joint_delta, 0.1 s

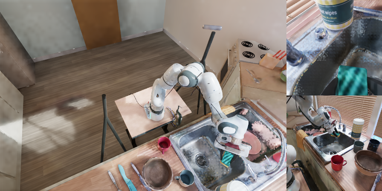R joints 54 23 -32 -118 -35 148 153, 611 201 27, 40 -32 -86, -78 -61 -14, 52. Camera 650 -459 1124, -57 29 -77, 45 90 0

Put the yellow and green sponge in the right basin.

R509506478450479563536496
